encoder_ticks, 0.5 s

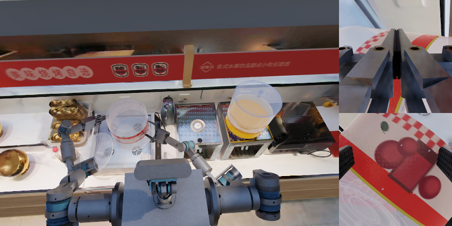R joints 126 -97 -124 -48 46 22 99, 608 108 317, 67 61 -43, -70 31 -65, 92. L joints -122 -82 70 -56 -51 65 -13, 716 402 326, 65 -55 -52, 37 -37 85, 0. Camera -159 -5 1613, 56 -3 -82, -6 -100 0
3487,941,641,1502,2575,2295,3169,92,657,1110,2843,1412,1469,2783,1904,0

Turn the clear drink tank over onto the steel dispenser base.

3489,931,643,1515,2569,2288,3172,93,661,1103,2844,1404,1473,2782,1899,0
